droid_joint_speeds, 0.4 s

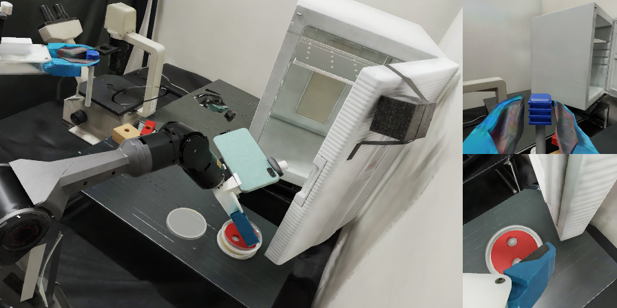R joints -19 72 -68 -15 50 162, 335 -467 218, 50 -46 -73, -69 -73 -1, 111. L joints -33 64 -48 -6 -17 145, 382 2 390, 79 -60 11, -60 -80 0, 24. Camera -268 -525 775, 81 18 -56, 39 -87 29

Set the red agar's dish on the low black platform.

[-0.02, 0.00, 0.07, 0.00, -0.08, 0.00, 0.18, 0.00, 0.00, 0.00, 0.00, 0.00, 0.00, 0.86]
